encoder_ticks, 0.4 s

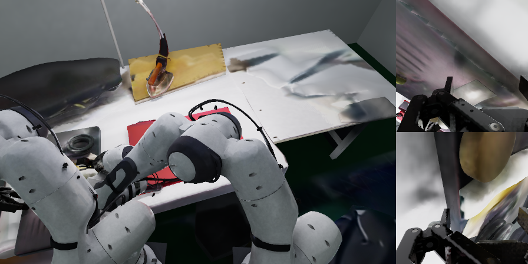R joints 39 50 28 -111 10 202 31, 342 463 52, 20 70 -68, -17 71 68, 88. L joints 46 40 33 -106 -36 102 129, 192 677 34, 15 -54 -82, 58 73 -37, 88. Camera -103 -2 957, 58 3 -81, 5 -100 0
2487,2612,2366,784,2160,4347,2405,88,2571,2501,2419,846,1637,3207,3517,88

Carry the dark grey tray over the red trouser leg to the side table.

2511,2625,2351,808,2170,4342,2405,88,2564,2492,2416,822,1635,3226,3520,88
